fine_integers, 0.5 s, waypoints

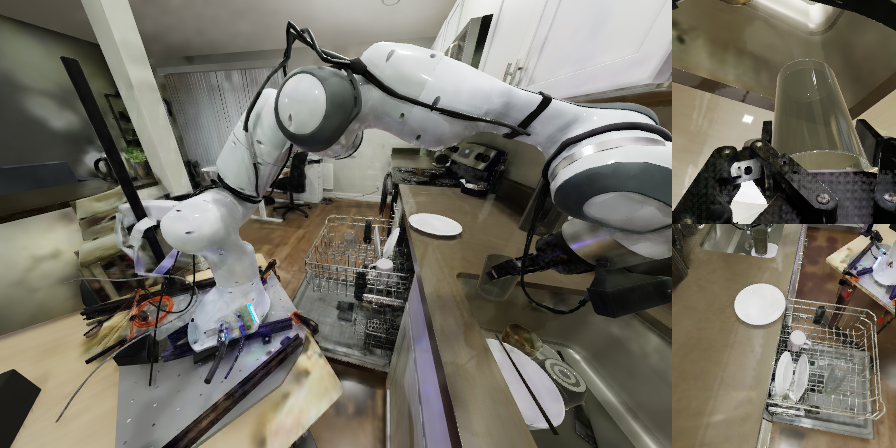R 520 -453 55, 25 46 -85, -91 41 -5, 73. Camera -19 -501 362, 53 72 -45, 81 -58 1
51993,-45269,5534,-14467,21974,3569,7304

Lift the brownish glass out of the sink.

51312,-45937,7975,-14459,22249,4061,3326
